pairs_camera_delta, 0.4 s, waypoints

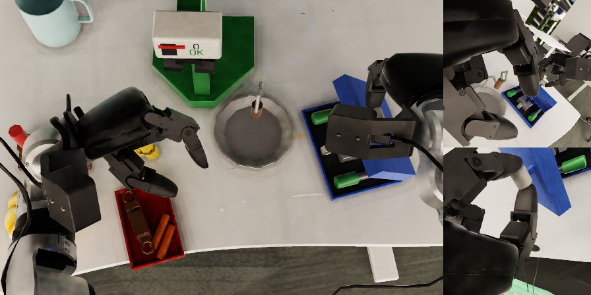R 206 -43 725, -7 35 93, -24 -91 33, 17, tips 4 72 129, 2 96 125, -44 44 62. L -41 29 626, 70 52 49, -69 66 28, 37, tips 15 -58 131, 14 -101 134, -33 -36 59. Camera 777, 0 -35 -94

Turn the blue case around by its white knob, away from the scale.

R: grip=-17 thumb thumb_x=+0 thumb_y=+0 thumb_z=+0 middle middle_x=+0 middle_y=+0 middle_z=+0 | L: position x=+30 y=-21 z=-28 rotation rx=-14.9 ry=+20.2 rz=-7.8 grip=+6 thumb thumb_x=+0 thumb_y=+0 thumb_z=+0 index index_x=+0 index_y=+0 index_z=+0
